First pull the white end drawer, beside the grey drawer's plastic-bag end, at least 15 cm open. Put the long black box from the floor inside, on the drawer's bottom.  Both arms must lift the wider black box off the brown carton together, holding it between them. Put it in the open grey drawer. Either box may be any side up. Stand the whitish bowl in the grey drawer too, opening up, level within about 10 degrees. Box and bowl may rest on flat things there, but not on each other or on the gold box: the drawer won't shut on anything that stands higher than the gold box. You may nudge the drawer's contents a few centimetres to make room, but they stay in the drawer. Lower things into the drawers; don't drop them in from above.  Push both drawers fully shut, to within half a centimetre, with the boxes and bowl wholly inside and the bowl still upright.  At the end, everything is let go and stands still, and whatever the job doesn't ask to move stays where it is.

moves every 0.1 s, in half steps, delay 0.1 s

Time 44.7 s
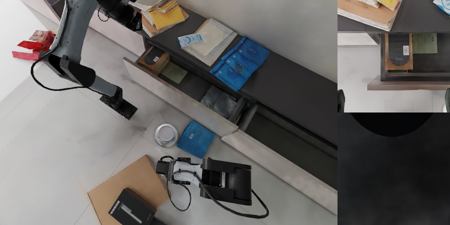C572 R520720244524597496508502600076 L459626392528588539583499444098

R435430551506548530490
R436422545506550530490
R446408534506552527490
R448398527506552527490
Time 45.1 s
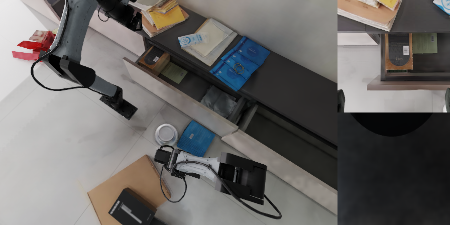C572 R515712250515599493528503596076 L459626392528588539583499444098

R461380514504554524490
R469360501502556521490
R491348504503550512490
R511348512505540504490
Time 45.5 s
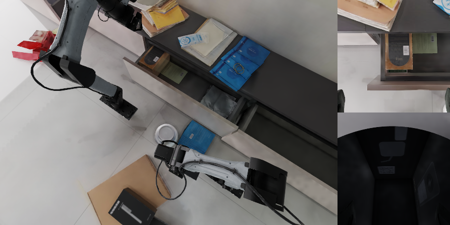C572 R514697252510599493548501588076 L459626392528588539583499444098

R520384537508520494490
R516414557512504492490
R514434575511492495490
R518446584509484496490
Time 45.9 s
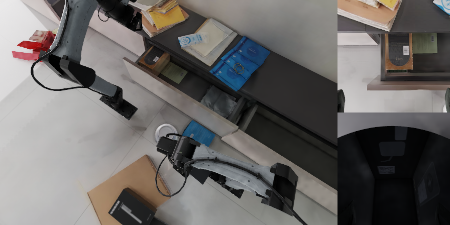C572 R521676253518598487561499579076 L459626392528588539583499444098

R519452593511478498490
R523454593510476501490
R529456594508474502490
R532458591506474501490
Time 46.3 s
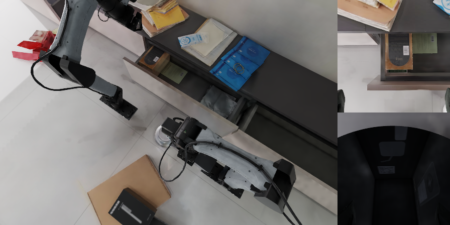C572 R526669265522597487557498582076 L459626392528588539583499444098

R534458590507474503490
R533462586508476504490
R526468567508480504490
R518468560507484507490
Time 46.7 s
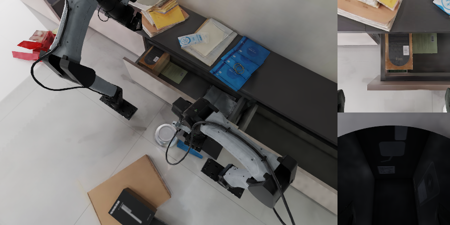C572 R532665277521597486551501586076 L459626392528588539583499444098

R512468554507486510490
R509468554508490512490
R505470547508492512490
R504474538507494510490
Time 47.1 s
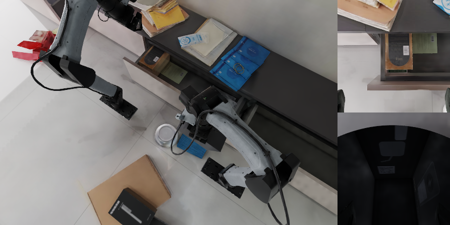C572 R534662283518597487548503588076 L459626392528588539583499444098

R501478533508494509490
R501478531507496507490
R501478531507496507490
R501478531507498507490
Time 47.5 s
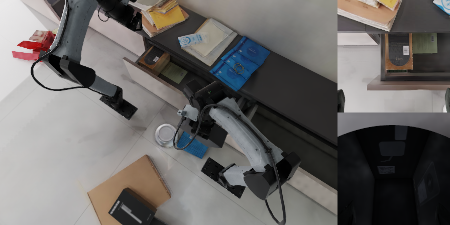C572 R535660286515598486546505588076 L459626392528588539583499444098

R503482522512502504490
R506484516514508500490
R504484514513508498490
R504484514513506498490
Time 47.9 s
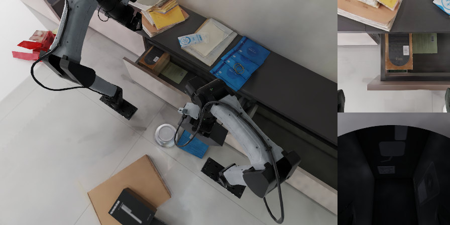C572 R536659288514598486546506588076 L459626392528588539583499444098

R503484512513504501490
R503484512513504501490
R503484512513504501490
R503484512512504499490
R503484512513504501490
R503484512513504501490
R503484512512504499490
R503484512513504501490
R503484512513504501490
R503484512512504499490
R503484512513504501490
R532472512522502497490
R558460512529500493490
R583450509537498490490
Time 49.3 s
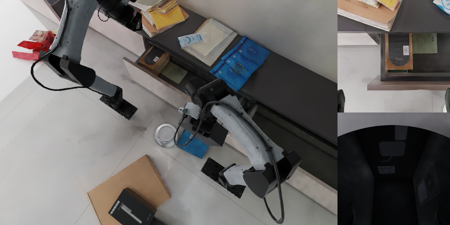C572 R537659288514598487548504588076 L459626392528588539583499444098

R593450510537496487490
R592456508533496485490
R596464510527496482490
R599468511520494479490
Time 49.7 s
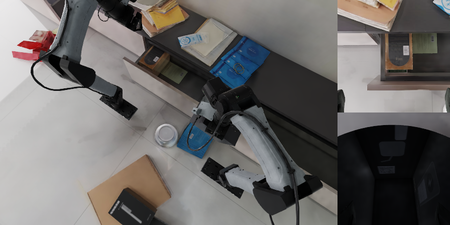C572 R549653288516599500549492587076 L459626392528588539583499444098

R605472509516494477490
R607474508512494475490
R604478505509494474490
R604484505501494473490
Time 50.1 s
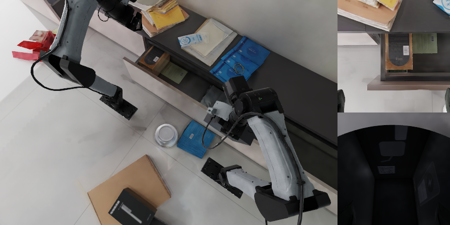C572 R564650288522597502550486586076 L459626392528588539583499444098

R604492505495494474490
R607498508489494473490
R605500507488494474490
R603502503486494476490
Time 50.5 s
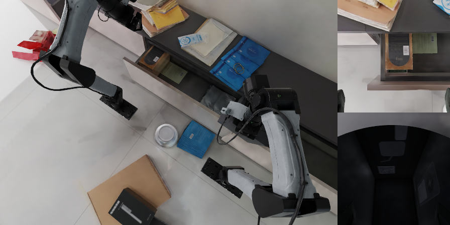C572 R578651287528596497550488586076 L459626392528588539583499444098

R602498497487496477490
R601498493487496477490
R601500490487498477490
R602500487484498477490
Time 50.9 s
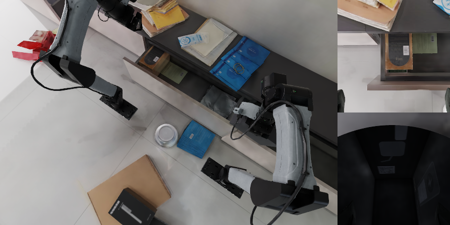C572 R591652287532594489551492585076 L459626392528588539583499444098

R603500484483498478490
R603500484484500477490
R604498486487500477490
R604496483487500477490
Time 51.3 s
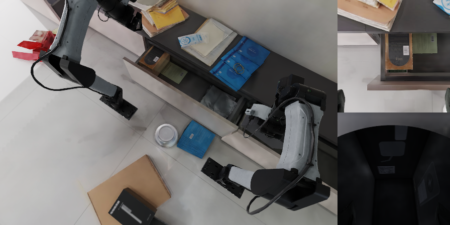C572 R605655285534592483554496584076 L459626392528588539583499444098

R606494482487500477490
R608490481488500474490
R609486483488500474490
R610484482488498472490
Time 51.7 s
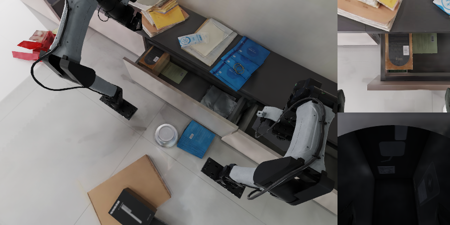C572 R618659283536591478556498583076 L459626392528588539583499444098

R603498482489500473490
R596510479489500473490
R585524469487502477490
R560544467486502483490
